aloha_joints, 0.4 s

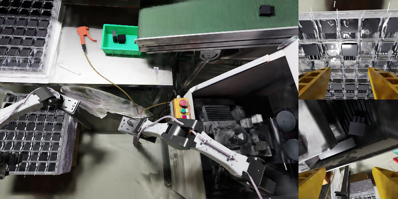R joints -101 117 114 -82 -4 -9, -67 -633 156, 6 -9 -99, -100 3 -7, 77. L joints 154 158 93 -27 1 -43, -371 412 -219, 4 -1 -100, -29 96 -2, 62. Camera -161 -247 956, 34 2 -94, 32 -94 10
[2.687, 2.754, 1.615, -0.475, 0.019, -0.750, 0.66, -1.764, 2.050, 1.986, -1.431, -0.070, -0.158, 0.82]

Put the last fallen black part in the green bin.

[2.687, 2.754, 1.615, -0.475, 0.019, -0.750, 0.67, -1.822, 2.233, 2.161, -1.440, -0.149, -0.186, 0.83]
